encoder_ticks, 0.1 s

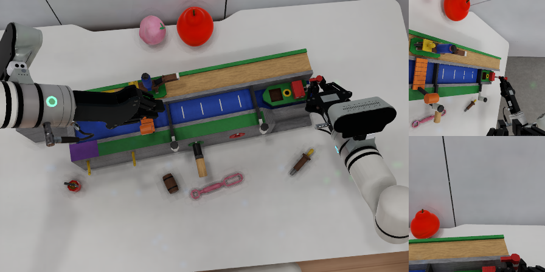R joints 18 89 -146 -98 -33 48 97, 453 -217 130, 86 7 -50, 8 -100 -1, 11. L joints -43 -61 121 74 -133 -65 -21, 378 101 305, 8 -77 -63, 20 -60 77, 14. Camera 165 48 932, 25 -3 -97, -12 -99 0
2256,3065,381,937,1676,2600,3147,11,1557,1351,3426,2887,531,1313,1807,14

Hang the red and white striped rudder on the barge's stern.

2261,3076,387,945,1689,2604,3148,0,1557,1351,3426,2887,531,1313,1807,13
